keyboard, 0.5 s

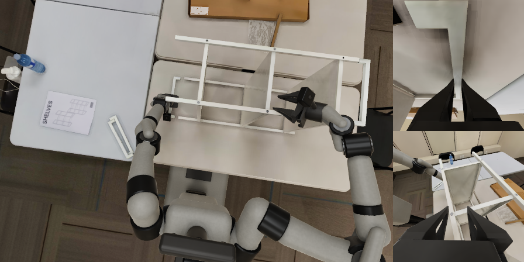R 264 737 153, -79 52 33, 41 4 91, 40. L -147 1287 293, 7 94 34, -99 2 14, 14. Camera 1309, 0 100 9, 100 0 0

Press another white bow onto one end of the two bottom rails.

R> a51 f10 s4 i2 q10 L> f1 x14
